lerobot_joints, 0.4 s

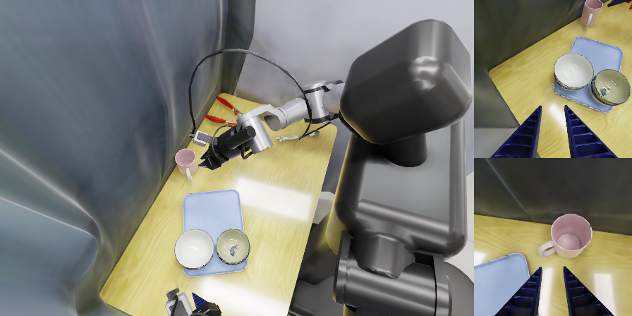R joints -45 -31 44 -103 -18 71 -39, 501 -56 144, 67 20 -71, 22 -97 -6, 30. L joints 11 39 44 -122 84 88 130, 320 361 247, 59 -45 -67, -60 -80 -1, 33. Camera 188 351 997, 20 -47 -86, -92 -38 0
{"right_j1.pos": -45.2, "right_j2.pos": -31.3, "right_j3.pos": 44.0, "right_j4.pos": -102.8, "right_j5.pos": -18.1, "right_j6.pos": 71.1, "right_j7.pos": -38.7, "right_grip.pos": 29, "left_j1.pos": 10.7, "left_j2.pos": 38.8, "left_j3.pos": 44.2, "left_j4.pos": -121.5, "left_j5.pos": 83.9, "left_j6.pos": 87.5, "left_j7.pos": 129.9, "left_grip.pos": 32}

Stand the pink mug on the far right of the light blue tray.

{"right_j1.pos": -49.1, "right_j2.pos": -30.0, "right_j3.pos": 41.9, "right_j4.pos": -87.6, "right_j5.pos": -14.5, "right_j6.pos": 64.1, "right_j7.pos": -39.1, "right_grip.pos": 31, "left_j1.pos": 10.7, "left_j2.pos": 38.8, "left_j3.pos": 44.2, "left_j4.pos": -121.5, "left_j5.pos": 83.9, "left_j6.pos": 87.5, "left_j7.pos": 129.9, "left_grip.pos": 31}
